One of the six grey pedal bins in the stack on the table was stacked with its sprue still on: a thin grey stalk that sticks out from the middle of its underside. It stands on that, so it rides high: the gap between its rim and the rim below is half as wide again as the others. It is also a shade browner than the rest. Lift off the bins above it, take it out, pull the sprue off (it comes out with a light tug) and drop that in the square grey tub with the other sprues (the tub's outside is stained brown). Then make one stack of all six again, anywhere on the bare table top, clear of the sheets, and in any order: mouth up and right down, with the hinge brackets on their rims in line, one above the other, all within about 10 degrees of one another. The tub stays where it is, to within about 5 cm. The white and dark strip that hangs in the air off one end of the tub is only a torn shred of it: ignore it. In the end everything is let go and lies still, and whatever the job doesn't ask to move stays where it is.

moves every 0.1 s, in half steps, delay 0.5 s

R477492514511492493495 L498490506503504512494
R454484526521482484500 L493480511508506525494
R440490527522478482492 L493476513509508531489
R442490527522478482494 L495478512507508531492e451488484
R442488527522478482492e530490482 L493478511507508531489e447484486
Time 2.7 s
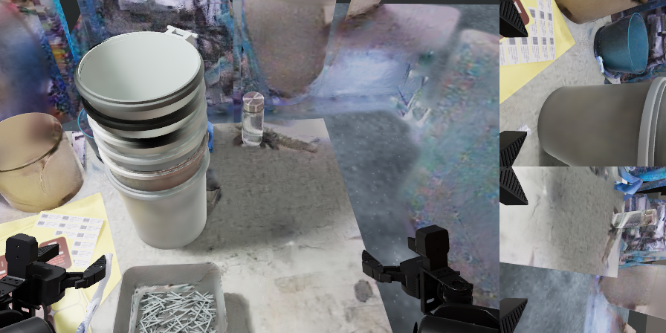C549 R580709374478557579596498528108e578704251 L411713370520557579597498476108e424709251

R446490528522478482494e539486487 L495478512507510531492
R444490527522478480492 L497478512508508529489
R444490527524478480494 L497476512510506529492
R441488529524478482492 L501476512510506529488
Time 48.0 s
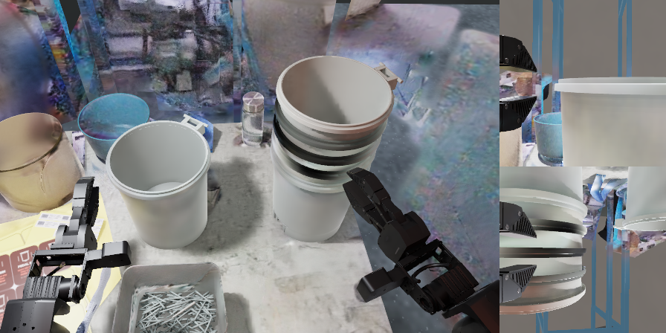C549 R550660382453499588500400499035e621670249 L415681394491500600501600500031e382684254

R428522518
R432522526
R433522529
R437520535
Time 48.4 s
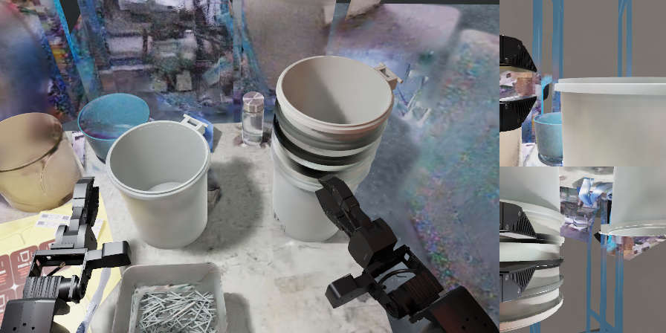C549 R536665383453500588500400499035e616676255 L415681394491500600501600500031e382684254

R439520539
R442518545500498500495
R442518545500498500495
R444518546
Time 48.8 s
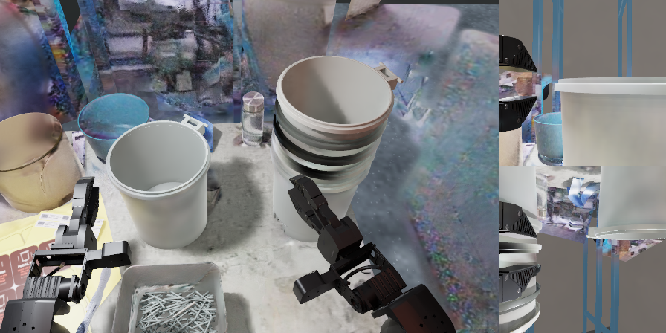C549 R523669388452500588500400499035e608685263 L415681394491500600501600500031e382684254

R442520545
R442518545
R440516543
R462510525
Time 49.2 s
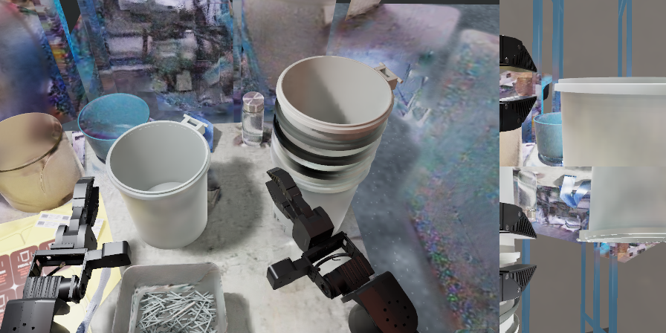C549 R513673397452499588500400499032e597690273 L415681394491500600501600500031e382684254

R466510521
R464514527
R460514525
R475508514
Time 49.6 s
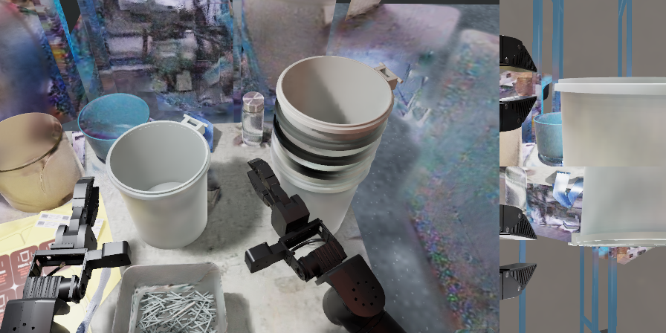C549 R502676407452499588500400499031e587693281 L415681394491500600501600500031e382684254

R479506510
R477508512
R475508510
R479508508
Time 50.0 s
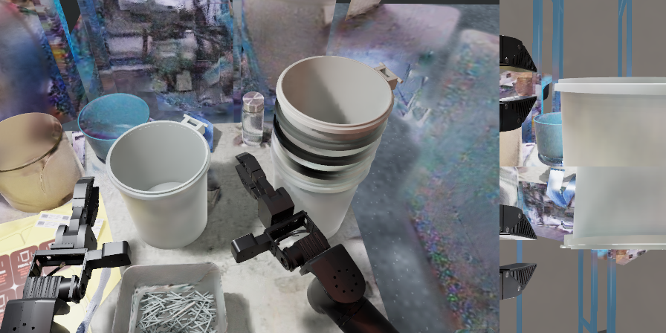C549 R497678412452499588501400499031e581693286 L415681394491500600501600500031e382684254

R479508506
R481506506
R481506506
R481506506
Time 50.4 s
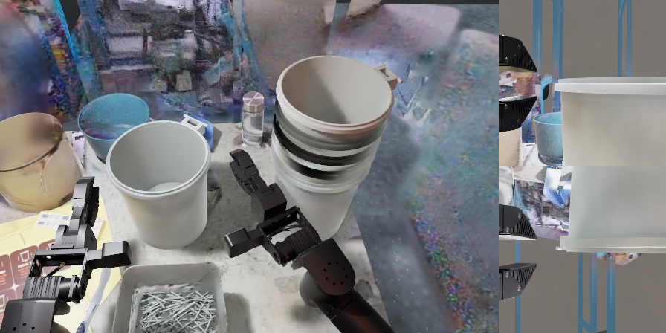C549 R494679415452499588501400499031e578692289 L415681394491500600501600500031e382684254

R486506501
R490504497
R492504497
R492504497
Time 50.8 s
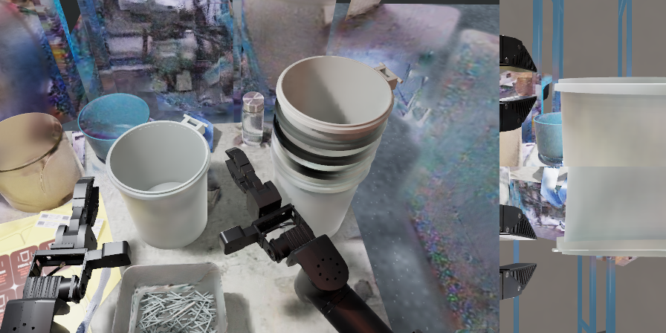C549 R492680417452499588501400499031e575692291 L415681394491500600501600500031e382684254

R492504497
R494502498
R496502498
hold
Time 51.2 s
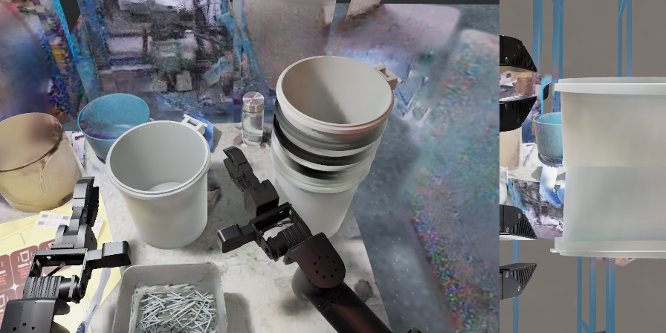C549 R490680418452499588500400499031e574692291 L415681394491500600501600500031e382684254

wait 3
R485502517 L504500522
R471502530 L507500541
R476496524 L507498533
R480496520 L508498527
R482500521 L510500525
R481498516e492484523 L508500525
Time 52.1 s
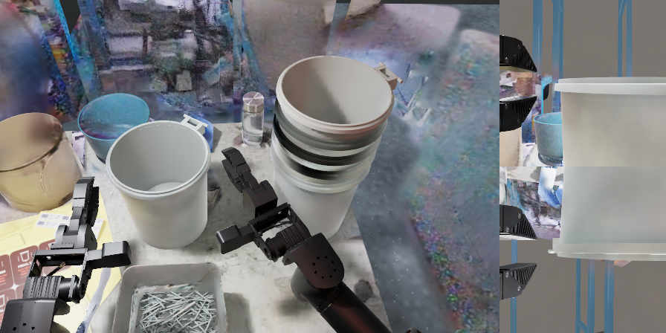C549 R489681418452500588500400499031e574692292 L415681395491500600501600500031e383685254

R485498513e498482522 L506500521
R489498511 L507500517
R497500510 L505500508
R495498508 L505502508
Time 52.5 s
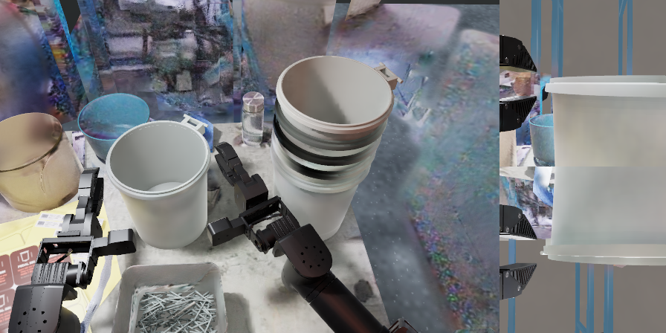C549 R484681423452500588500400500031e569690296 L416681401491500600501600500031e386686260

R493498507 L507502511
R491498507 L507500513
R491498507e501486514 L507500511
R496498504e505488512 L503500506
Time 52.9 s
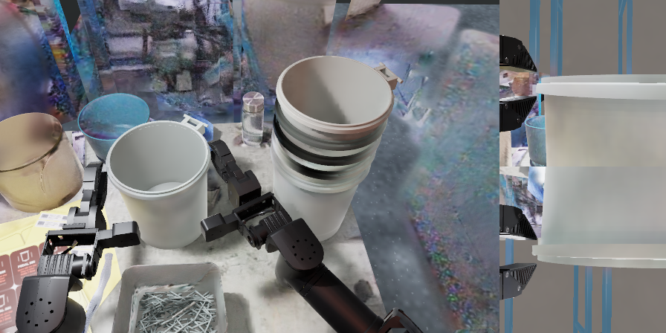C549 R481681425451500587500400499031e567688300 L417681405491500600501600500031e388687264

hold
hold
hold
hold
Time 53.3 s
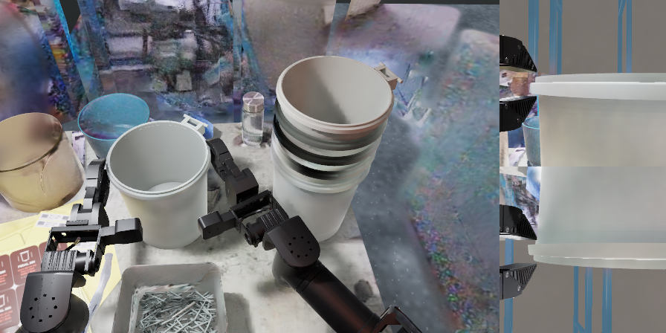C549 R479681426452500588501400500031e566687301 L418681407491500600501600500031e389688265

hold
R500500500498500500494 L502502500500500502494
R500500500498500500494 L502500500502500502494
R500498500500500500487 L502500498500500500487
R500498500500500500487 L502500498500500500487
R500500500500500500487 L500498500502500500487
R500500500500500500489 L500498500502500500489
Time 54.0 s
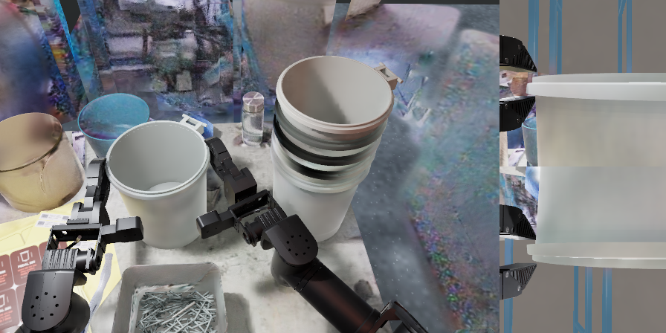C549 R479681426452500587500400500029e566686302 L418681408491500600500600500030e389688266

R498500500500500500490 L500500500500500500491
R498500500500500500494 L500500500500500500494
R500500500500500500494 L500500500500500500494
R498488500500500500494 L502486500500500500504
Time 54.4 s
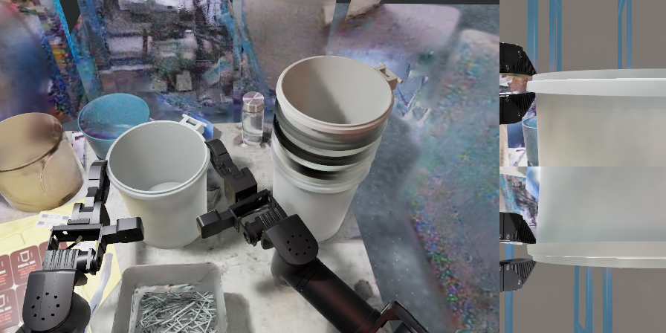C549 R479681426452500588500400500018e566686302 L418681408491500600500600500018e389688266

R498476500500500500504 L502474500
R498452500 L502452500
R498434500 L502434500
R496428498 L502428500
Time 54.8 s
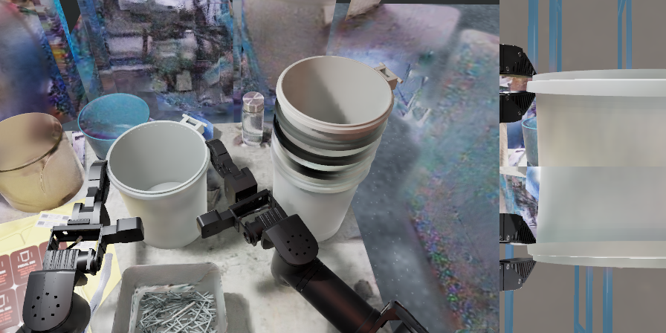C549 R479681427452500588500400500017e566685302 L418681408491500600500600500017e389688266

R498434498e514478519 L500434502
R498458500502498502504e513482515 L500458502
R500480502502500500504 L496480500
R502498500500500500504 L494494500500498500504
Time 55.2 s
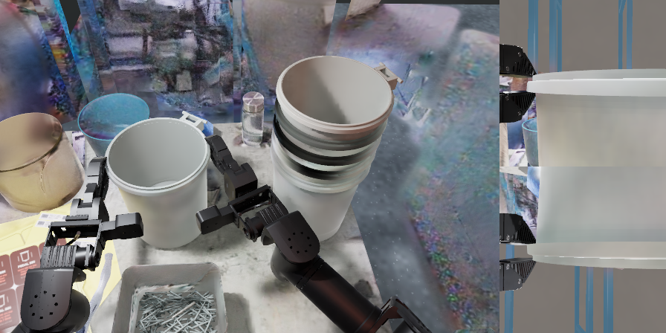C549 R479674427452501588499400501017e567684303 L419675407491501600501600499017e388687268

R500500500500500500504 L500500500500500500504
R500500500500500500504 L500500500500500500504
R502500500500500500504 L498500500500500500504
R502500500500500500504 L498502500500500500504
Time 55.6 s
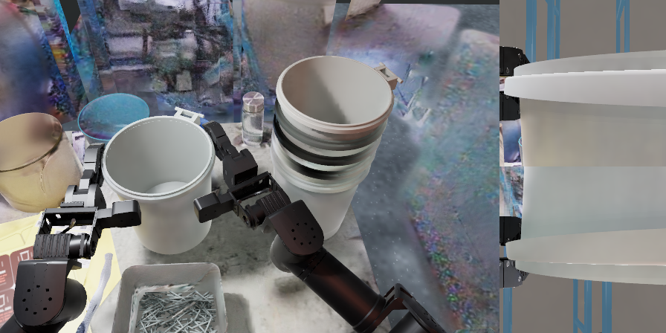C549 R479666426451500587500400500010e568681306 L420666408492500600501600500012e387685270

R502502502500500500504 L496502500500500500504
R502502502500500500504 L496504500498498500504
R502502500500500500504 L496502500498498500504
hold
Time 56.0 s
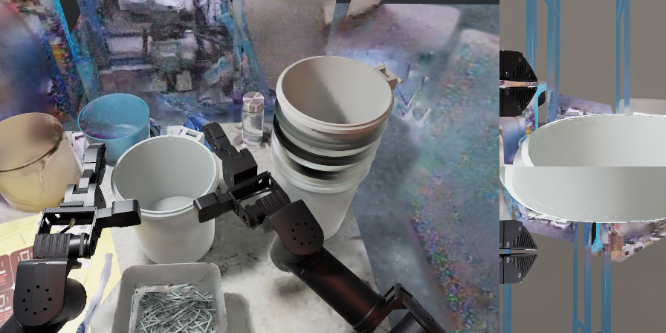C549 R478666426451500587500400500004e568681306 L420666407492500600501600500006e387685270

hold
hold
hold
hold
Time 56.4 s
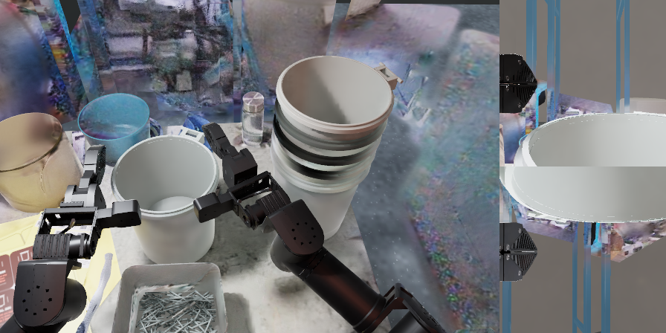C549 R479666426451500587500400500000e569681305 L420666407491500600501600500000e387685270

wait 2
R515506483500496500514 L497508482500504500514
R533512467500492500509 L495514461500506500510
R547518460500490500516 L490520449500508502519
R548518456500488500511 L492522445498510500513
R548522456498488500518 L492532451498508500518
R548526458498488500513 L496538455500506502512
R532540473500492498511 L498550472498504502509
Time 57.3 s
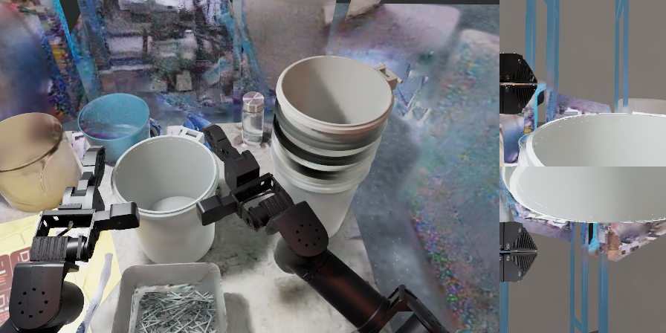C549 R481666423448500585500400500008e574682303 L419667404493500600501600500008e385683266

R517550487500498498506 L501550488
R505546490 L498542496
R492534495 L510530505
R484522501 L517518509
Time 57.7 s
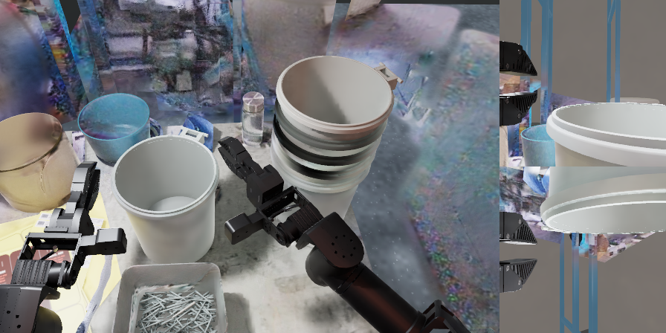C549 R490670413440500580501400500025e585683297 L418672394499499600501600501027e380680255

R480516500 L517510509
R482512501 L511508509
R486510503 L509508509
R486504503 L509506507
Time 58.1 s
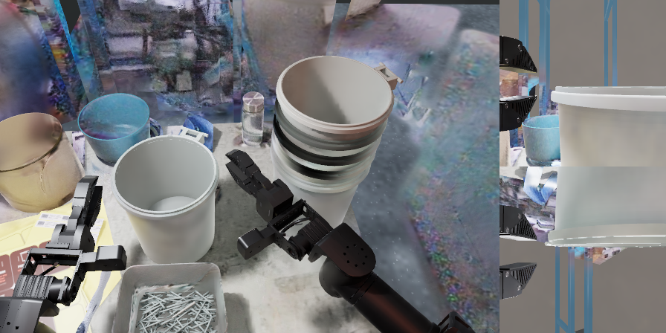C549 R492678411439500579500400500030e588684294 L419679393500500600500600500031e380681252

R486500503 L509504507
R486498503 L509502507
R488500501 L508502505
R494500501 L504502502
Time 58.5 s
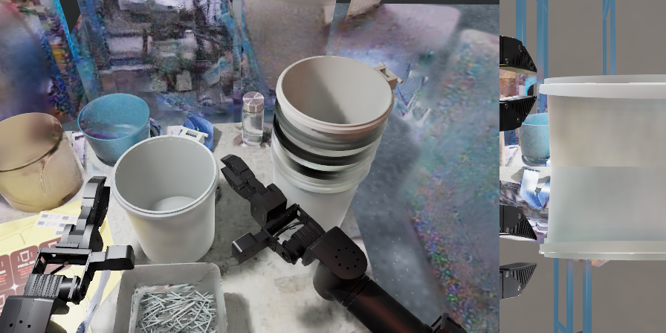C549 R488681411439500579500400500030e586685294 L422681395500500600500600500031e382683254

hold
hold
hold
hold
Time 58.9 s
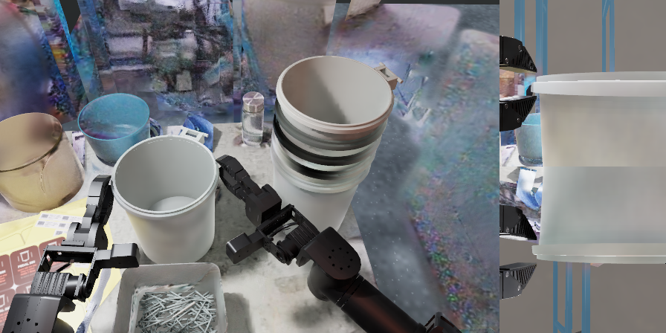C549 R486681411439500579500400500030e584685295 L424681396500500600500600500031e383685256

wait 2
R500500500500500500495 L500500500500500500495
R500500500500500500495 L500500500500500500495
R498500500500500500493 L500500500500500500493
R498500500500500500493 L500500500500500500493
R498498500500500500493 L500500500500500500493
R500498500500498500493 L500500500500500500493
R500498500500498500493 L500500500500500500493
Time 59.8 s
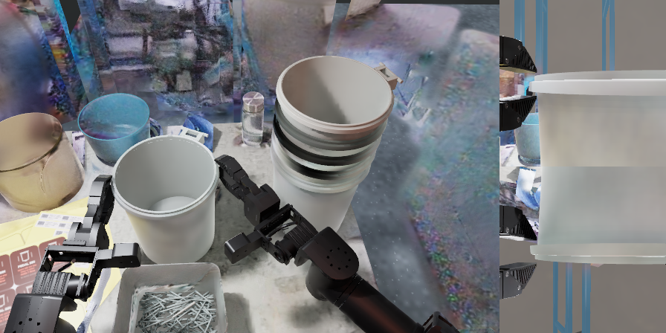C549 R486681411439500579500400500027e584686295 L424681396500500600500600500028e383685256

R500500500500500500493 L500500500500500500493
R500500500500500500493 L500500500500500500493
R500500500500500500493 L500500500500500500494
R500500500500500500495 L500500500500500500495
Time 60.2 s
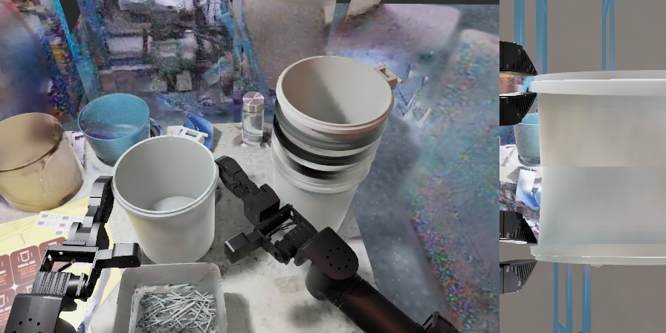C549 R486681411439500579500400500020e584686295 L424681396500500600500600500020e383685256

R502500500500500500506 L500500500500500500495
R503500488500512500500 L501500512500512500506
R504502476500522500500 L500500524500522500500
R495502461500524502500 L490500529500524502500
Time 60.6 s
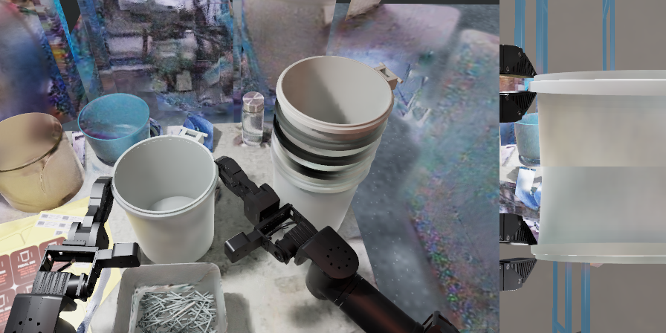C549 R485681411439500579500400500017e584686295 L424681396500500600500600500017e383685256

R493502461500524502500 L487500531500524500500
R489502461500522502500 L489500531500524502500
R489502463500522502500 L491500531500524502500
R487502463500524502500 L495500532500526502500
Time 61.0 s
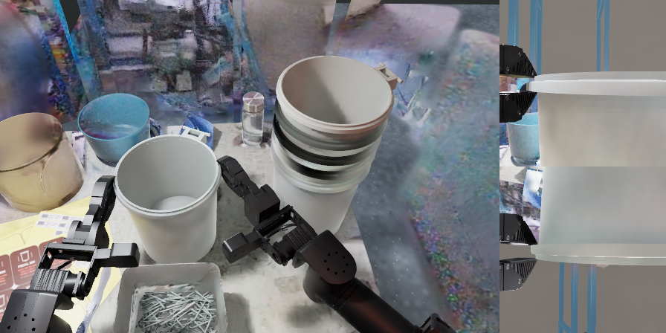C549 R488681410446500584499400500017e582688293 L425681398509500600501600500017e381682257

R487502465498524502500 L495502532500526502500
R485502465498522502500 L498502530500524500500
R485502467500524502500 L500502530500524500500
R486504479500514502516 L498500520500514500517
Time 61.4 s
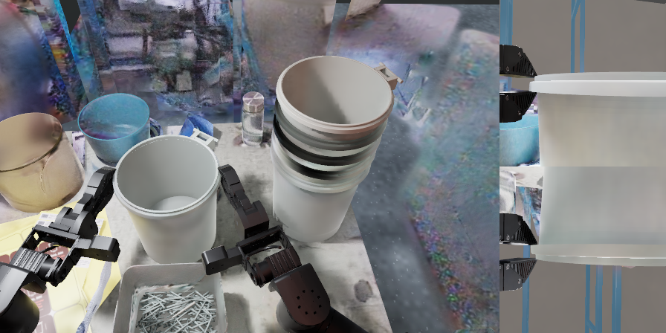C549 R488681405462500592499400500017e576694288 L425681403525500597501600500017e378677260

R487504491500502502516e495494512 L495500510500502500517
R500504500500500500513e512490519 L502502500500500500514
R500498502500498498505 L502502500500500500506
R514498495 L488502497
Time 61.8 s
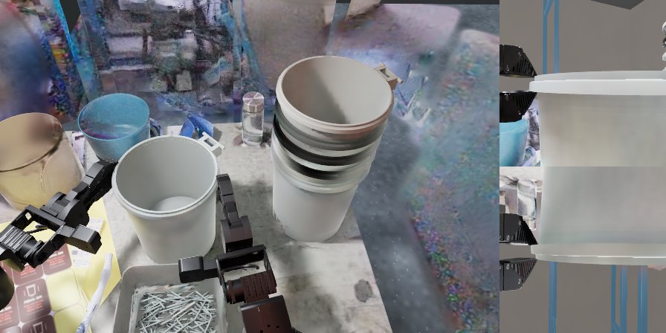C549 R488681398482500598499400500017e565698285 L425681410546500589501600500017e379674270

R527498490 L474502494
R531506511500486500500 L452512494500488502500
R527510534500472500500 L440520497500478500500
R532504531500486498500 L470516494498488500500
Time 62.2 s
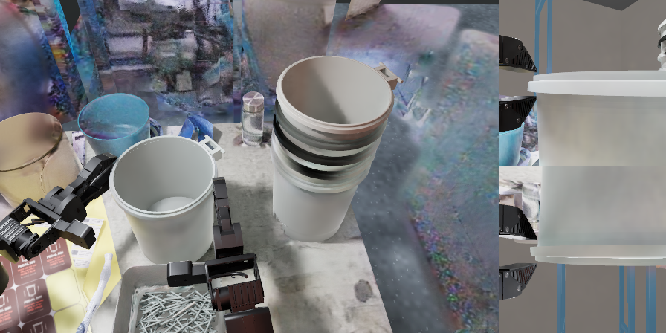C549 R486681396483500599501400500032e563698285 L425681411547500588501600500032e379673273

R519498532502486498507 L480518496498484500511
R499500534500476500507 L472516502502476500511
R520500544500482498506 L480524496500480500508
R513496531502490498500 L488516497500488500500
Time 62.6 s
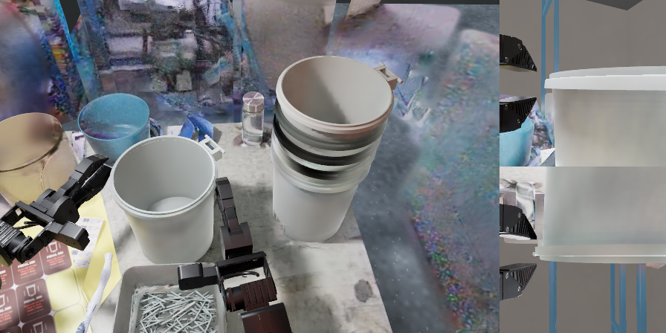C549 R488682397474500597501400501032e570697285 L418682411542500591501600500033e378673271

R510500521502492498500 L488510499500488500507
R505502516500492500500 L486510501500486500507
R510500519500494500500 L492512499500488500505
R505498514500494500500 L490512499500490500500
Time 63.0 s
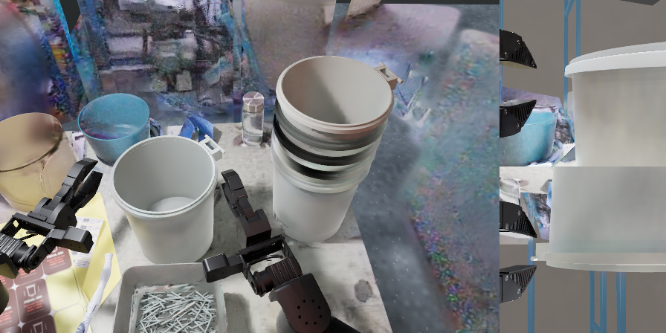C549 R491683404459500591501400501038e581692288 L412687410527500596501600500042e378675266

R509500515500496500500 L490510499500490500500
R507500515500496500500 L488510499500490500500
R507500515500494498500 L492510499500490500500
R505498510 L494506500
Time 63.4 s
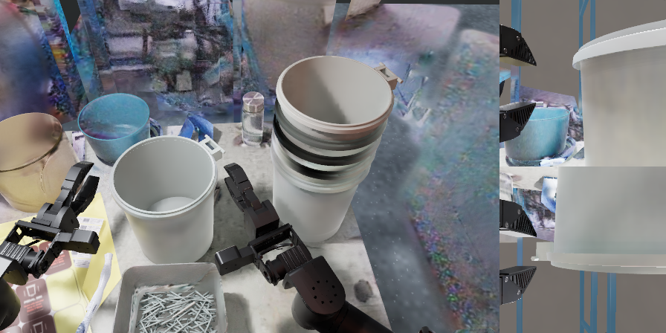C549 R491683407453500588501400500039e584689290 L409689411518500598501600500049e379677264

R507498507
hold
hold
hold
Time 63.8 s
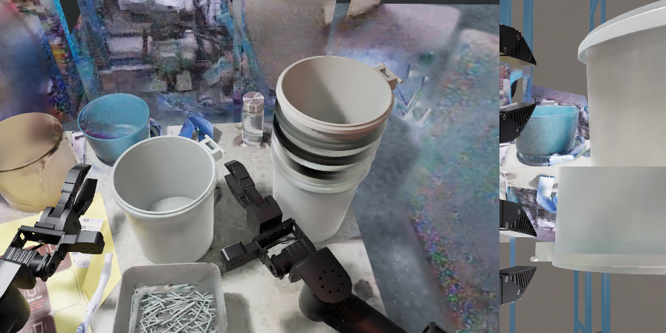C549 R491683409450500586501400500039e585688291 L407691411512500599500600500049e380679263

hold
hold
hold
R483500517
R463500533
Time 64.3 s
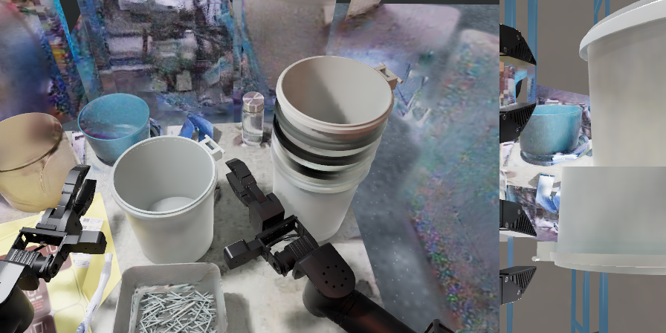C549 R492683410449500586500400500039e586687292 L407692411510500599501600500049e381680263

R456498545
R460496551
R472498542
R480496526
R489500511
R494500503
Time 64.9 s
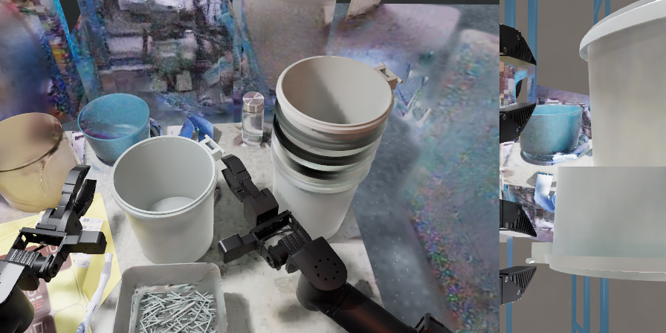C549 R487683416449500586500400500039e581686296 L407692411510500599500600500049e381680263

R496502500498500502461
R496500498498500502461
R496498498500500500469
R496494498500500500469
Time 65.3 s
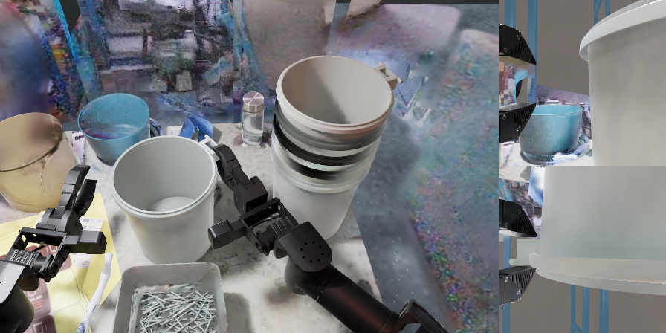C549 R484683422449500586500400500039e575684301 L407692411510500599500600500049e381680263

R496470498500500500468
R496444500
R500418500
R506402504
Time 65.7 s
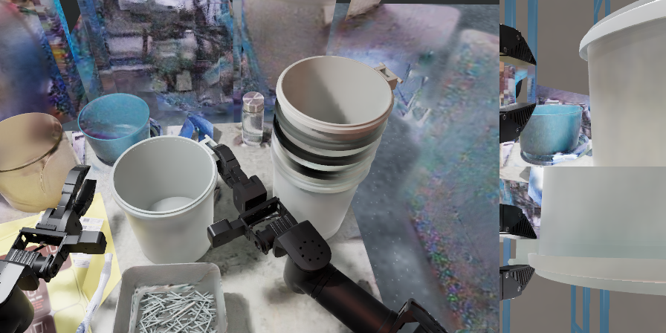C549 R483683422449500586500400500032e574684301 L407692411510500599500600500049e381680263

R504434502
R502468502
R504492502
R504492502
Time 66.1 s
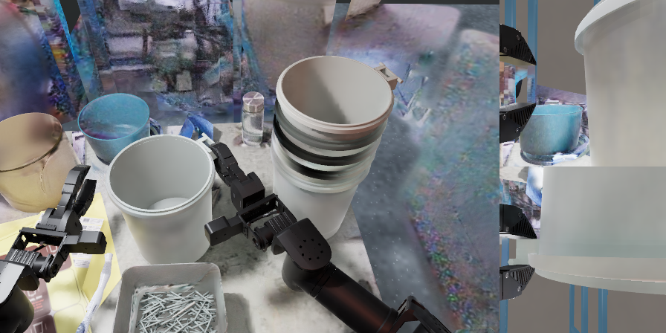C549 R482677422449502586499400502032e575683302 L407692411510500599500600500049e381680263

R502492502
R502492502
R502492500
R502492500
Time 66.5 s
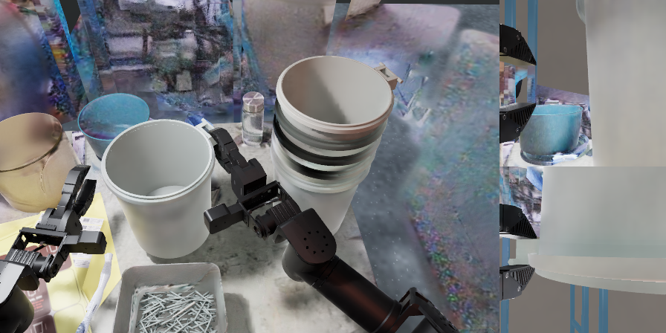C549 R483669422449501586499400501032e576681303 L407692411510500599500600500049e381680263

R500494500
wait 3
R506468502
R510436503500504500490
R516396503502506502490
R512382501502504502490
R514374503502504500490
R518374505502506500490
